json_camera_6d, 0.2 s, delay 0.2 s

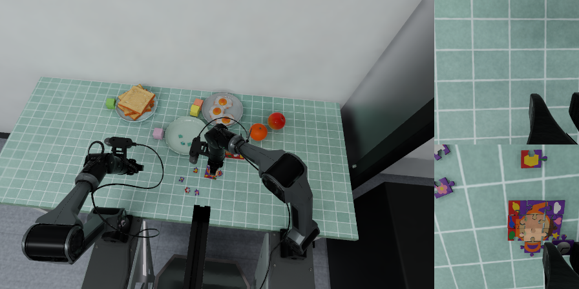R -4 73 1012, -1 47 88, 19 -87 46, 17. L -320 81 965, 2 14 99, 99 10 -3, 27. Camera 979, 2 -46 -89
{"right": {"position": [-0.004, 0.073, 1.012], "rotation": [-0.981, -0.177, 0.080, 0.194, -0.867, 0.459], "gripper": 0.017}, "left": {"position": [-0.320, 0.081, 0.965], "rotation": [0.104, -0.985, 0.138, 0.994, 0.100, -0.031], "gripper": 0.027}}

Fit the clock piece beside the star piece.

{"right": {"position": [0.017, 0.065, 1.027], "rotation": [-0.981, -0.179, 0.072, 0.193, -0.869, 0.456], "gripper": 0.015}, "left": {"position": [-0.320, 0.081, 0.965], "rotation": [0.104, -0.985, 0.138, 0.994, 0.101, -0.031], "gripper": 0.028}}
